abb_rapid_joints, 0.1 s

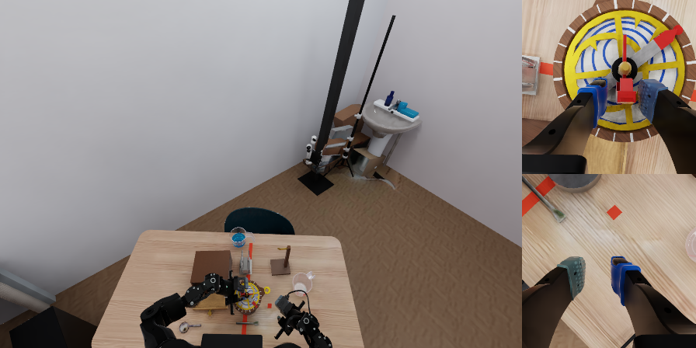R joints -24 64 -6 118 40 14 -33, 194 -158 145, 35 35 -87, 73 -69 2, 24. L joints -50 -36 72 88 -45 -31 38, 274 13 138, 11 -55 -83, -99 -14 -4, 29. Camera -54 -70 1204, 71 1 -71, 2 -100 1
T_ROB_R: MoveAbsJ [-24.2,63.7,-5.6,118.4,40.4,14.5,-33.3], vmax, fine, tool0;
T_ROB_R: g_MoveTo 23.7;
T_ROB_L: MoveAbsJ [-49.8,-36.4,71.9,88.0,-44.9,-31.2,38.1], vmax, fine, tool0;
T_ROB_L: g_MoveTo 28.9;

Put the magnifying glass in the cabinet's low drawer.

T_ROB_R: g_MoveTo 24.4;
T_ROB_L: MoveAbsJ [-49.8,-36.8,71.8,88.6,-45.0,-31.3,38.1], vmax, fine, tool0;
T_ROB_L: g_MoveTo 29.7;
